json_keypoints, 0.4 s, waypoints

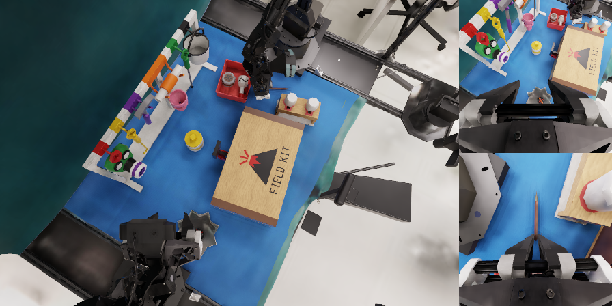R -5 -278 24, -30 -18 -94, -50 86 -1, 5. L -1 254 282, 35 -61 -71, -86 -51 1, 59. Camera -118 201 891, 12 -22 -97, -87 -49 0
{"right": {"points": [31.5, -255.4, 135.9, 1.7, -288.3, 23.7, -10.7, -266.9, 23.4]}, "left": {"points": [-43.6, 327.7, 366.5, -35.2, 234.0, 282.2, 32.7, 274.1, 281.4]}}

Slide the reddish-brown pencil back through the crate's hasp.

{"right": {"points": [32.3, -253.0, 170.2, 1.7, -282.8, 57.7, -8.3, -265.5, 57.6]}, "left": {"points": [-43.6, 327.8, 366.4, -35.6, 233.8, 282.1, 33.2, 274.4, 281.2]}}
